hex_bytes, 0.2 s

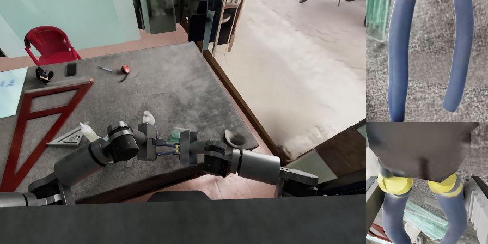R -25 728 322, -52 80 31, -1 36 -93, 41. L -100 697 320, 34 91 22, 8 21 -97, 73. Base. Camera 849, 1 83 55, 100 -2 0

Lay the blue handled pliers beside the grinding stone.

8DF7C77B282A80880FFFF60B80677285F7E7702119800800800
